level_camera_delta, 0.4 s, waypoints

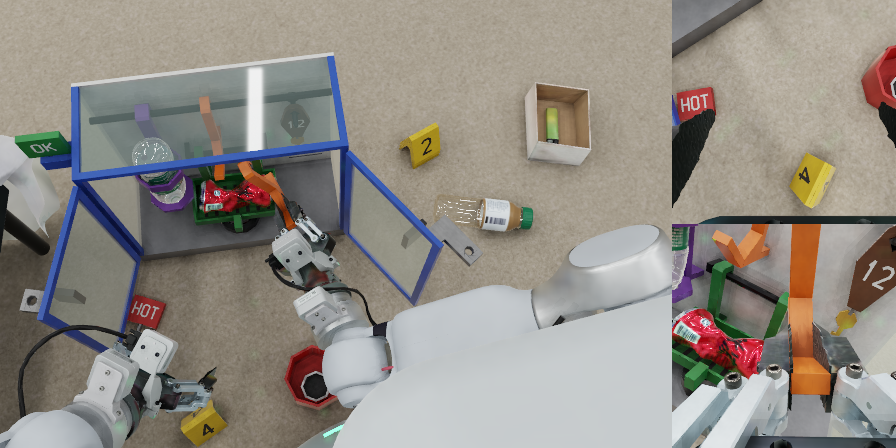R -84 966 399, -39 21 90, 84 -33 44, 14. L -214 970 167, 25 82 51, 89 1 -45, 100. Camera 1172, 0 94 35, 100 0 0

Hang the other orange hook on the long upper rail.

R487483547483537531486 L504500498499501499501
